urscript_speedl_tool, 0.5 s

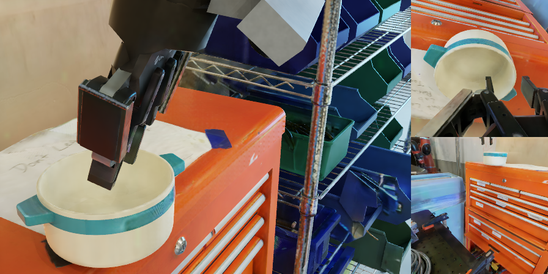R -73 191 363, -33 94 9, -27 0 -96, 40. Camera 619, 0 43 90, 100 0 0

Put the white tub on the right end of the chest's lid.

speedl(in_tool([-0.019, 0.029, 0.019, -0.01, 0.01, -0.02]), a=5)
rq_move(139)
